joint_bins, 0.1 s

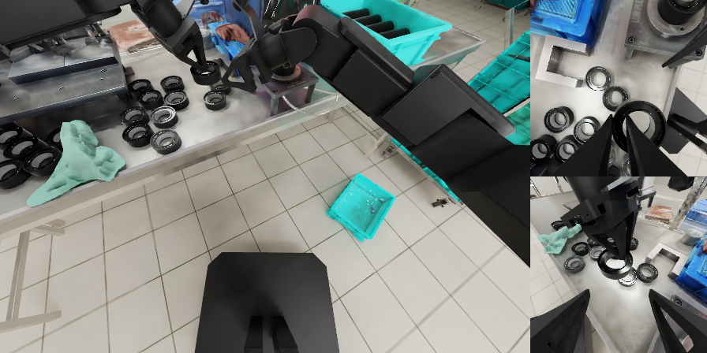R joints -63 17 58 -86 -66 16 50, 615 95 129, 26 83 -50, 96 -29 1, 85. L joints 89 -44 -87 88 89 -3 -68, 649 180 122, 28 -30 -91, -72 -69 0, 18. Torso joints 100. Base. Camera 219 27 343, 49 -1 -87, 1 -100 2

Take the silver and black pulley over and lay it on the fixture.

129 134 126 119 125 126 132 218 129 124 128 128 129 130 126 13 128 128 128 128
